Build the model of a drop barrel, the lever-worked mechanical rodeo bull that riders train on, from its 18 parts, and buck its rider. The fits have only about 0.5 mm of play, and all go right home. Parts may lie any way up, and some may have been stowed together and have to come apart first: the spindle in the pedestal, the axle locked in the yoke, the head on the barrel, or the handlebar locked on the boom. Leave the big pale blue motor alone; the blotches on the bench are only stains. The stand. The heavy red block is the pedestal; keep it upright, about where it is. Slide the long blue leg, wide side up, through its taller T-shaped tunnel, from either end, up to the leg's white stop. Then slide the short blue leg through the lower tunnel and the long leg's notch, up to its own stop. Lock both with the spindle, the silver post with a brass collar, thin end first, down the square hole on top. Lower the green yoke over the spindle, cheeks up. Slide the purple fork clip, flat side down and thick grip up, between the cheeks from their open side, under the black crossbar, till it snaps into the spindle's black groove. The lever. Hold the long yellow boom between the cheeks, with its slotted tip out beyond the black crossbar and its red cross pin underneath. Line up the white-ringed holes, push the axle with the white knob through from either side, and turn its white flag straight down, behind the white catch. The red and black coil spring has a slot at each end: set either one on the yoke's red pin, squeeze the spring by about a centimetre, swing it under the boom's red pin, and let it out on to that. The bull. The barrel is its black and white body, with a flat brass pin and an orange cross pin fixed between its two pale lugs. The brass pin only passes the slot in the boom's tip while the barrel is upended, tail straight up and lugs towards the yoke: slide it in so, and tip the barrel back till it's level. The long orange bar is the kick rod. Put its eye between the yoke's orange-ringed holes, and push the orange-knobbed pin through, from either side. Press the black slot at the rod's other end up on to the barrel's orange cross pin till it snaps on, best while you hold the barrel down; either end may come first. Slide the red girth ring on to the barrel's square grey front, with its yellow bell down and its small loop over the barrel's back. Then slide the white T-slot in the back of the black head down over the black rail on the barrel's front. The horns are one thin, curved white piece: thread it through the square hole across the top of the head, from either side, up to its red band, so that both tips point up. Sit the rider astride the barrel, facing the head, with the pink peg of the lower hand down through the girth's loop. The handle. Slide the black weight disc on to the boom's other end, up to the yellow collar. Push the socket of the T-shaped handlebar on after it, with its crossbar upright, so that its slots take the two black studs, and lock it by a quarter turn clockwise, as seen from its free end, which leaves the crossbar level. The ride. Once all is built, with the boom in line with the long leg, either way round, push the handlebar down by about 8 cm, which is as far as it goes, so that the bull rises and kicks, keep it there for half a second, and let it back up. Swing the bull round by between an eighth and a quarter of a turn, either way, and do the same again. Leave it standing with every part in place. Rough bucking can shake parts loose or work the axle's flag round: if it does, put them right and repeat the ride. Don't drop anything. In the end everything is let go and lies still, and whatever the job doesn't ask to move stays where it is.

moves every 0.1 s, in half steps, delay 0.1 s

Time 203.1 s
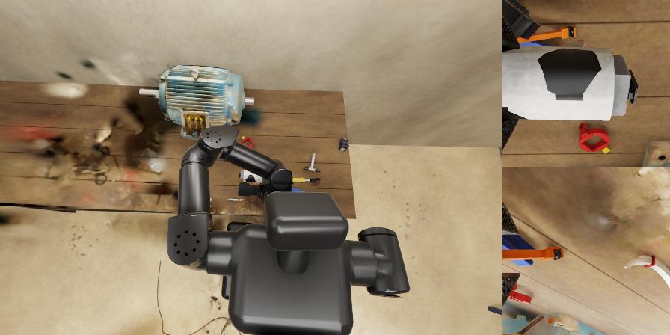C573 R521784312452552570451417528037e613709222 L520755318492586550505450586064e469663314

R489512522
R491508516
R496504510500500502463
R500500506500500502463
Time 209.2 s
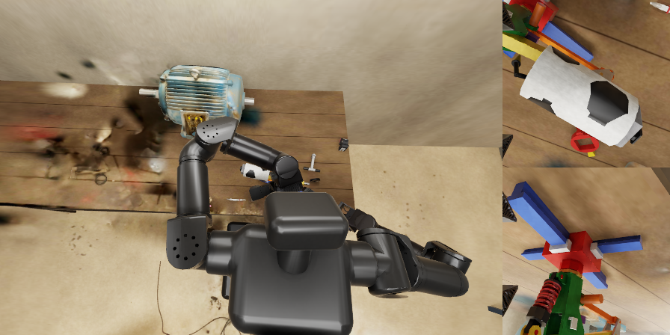C573 R575775306437550560454414523059e650676226 L529744320489589544463455581091e469655316

R613500563502492460500 L505506564503450484500
R609504579502496456500 L489520566501450484500
R600508590504496454500 L479534561501450484500
R590508600506498454500 L467542563501448486500
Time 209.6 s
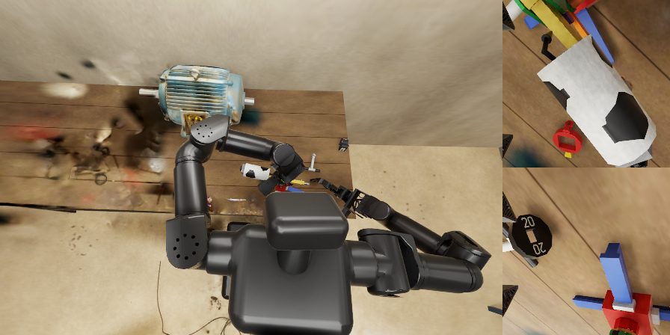C573 R598777319453567557429433520059e654669232 L530747333485590541431461561091e465657316

R585508608506500454500 L465546559501448484500
R579508608506500454500 L463546560503448484500
R579508612506500452500 L459548558503450486500e476524489
R573508605506502452500 L459550556503450486500e480524489
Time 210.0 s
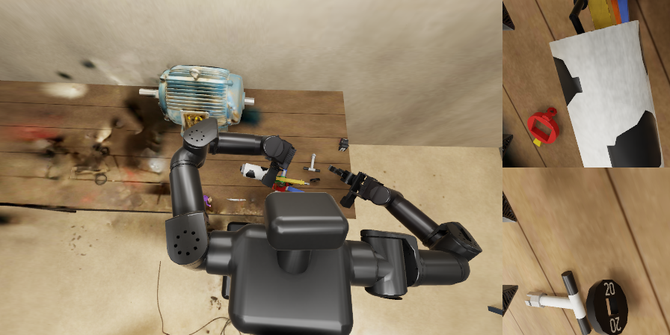C573 R617781339479578559409462518059e651675239 L523755345482592536410470531091e459663313

R568504601506502452500e462550552 L456550556503450486500
R553502580504500460500 L456550552503450484500
R539498566503502470500 L456548552503450484500
R528500543503502480500 L454550550503450484500
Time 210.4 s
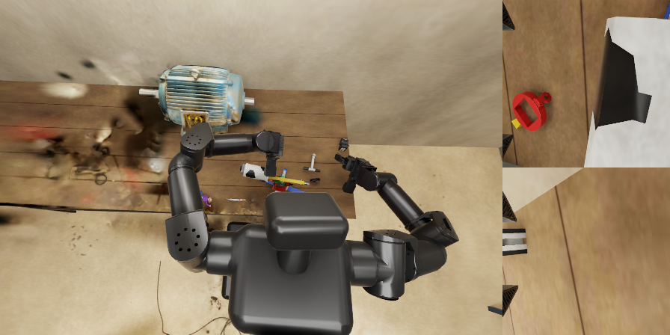C573 R631782357505579561402493518059e645683249 L515765358480593531402481495091e456668311

R513502525500500490500 L454550550505450484500
R506504510 L454550544505450484500
R502502504 L454550540505452484500
R498504498 L461544528505462488500
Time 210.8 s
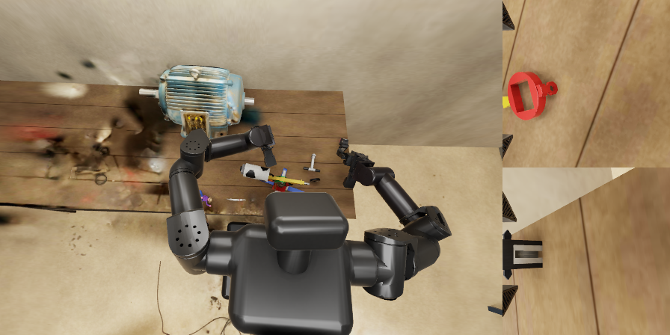C573 R634781362511577562402499519059e642685253 L507774368481594528408493460091e455675308

R498504498 L467538519504470490500e504516492
R498504498 L481528511502480494500e504508496
R498504498 L484516507502488498500
R498504498 L496508502
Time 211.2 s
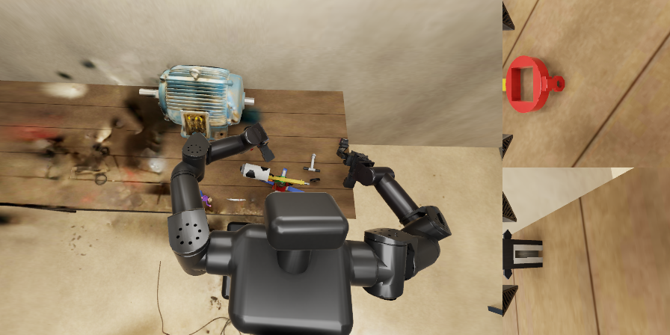C573 R634781362511577562402499519059e642685253 L501781373481594527418500443091e456678306

R498504498 L498504500
hold
hold
hold
